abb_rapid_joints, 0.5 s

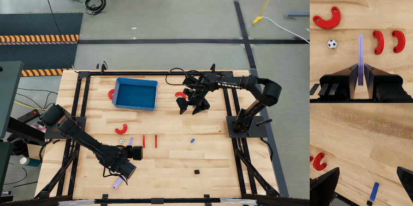R joints -31 91 53 -44 -30 48, 68 -171 79, -40 34 -85, 13 -90 -42, 79. L joints -34 106 74 -58 -27 57, -123 139 90, 37 -26 -89, -8 -97 25, 9. Camera -289 18 1036, 40 -1 -92, -1 -100 1
T_ROB_R: MoveAbsJ [-30.7,91.4,53.3,-44.5,-30.0,48.4], vmax, fine, tool0;
T_ROB_R: g_MoveTo 78.5;
T_ROB_L: MoveAbsJ [-34.5,105.7,74.2,-58.0,-26.9,57.2], vmax, fine, tool0;
T_ROB_L: g_MoveTo 9.1;

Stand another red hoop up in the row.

T_ROB_R: MoveAbsJ [-34.4,95.3,56.7,-46.6,-30.8,51.7], vmax, fine, tool0;
T_ROB_R: g_MoveTo 79.2;
T_ROB_L: MoveAbsJ [-36.7,106.6,72.1,-62.2,-28.0,53.1], vmax, fine, tool0;
T_ROB_L: g_MoveTo 0.0;
